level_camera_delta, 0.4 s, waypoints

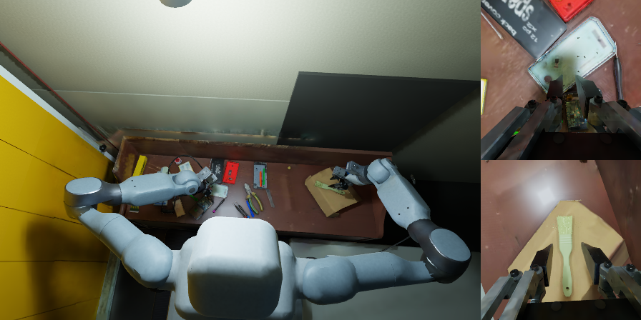R 434 1206 347, -33 94 12, 35 0 94, 38. L -149 1279 333, 19 97 15, 65 -1 -76, 16. Camera 1331, 0 93 36, 100 0 0

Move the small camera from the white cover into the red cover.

R500500500500500500501 L502507519498505503499
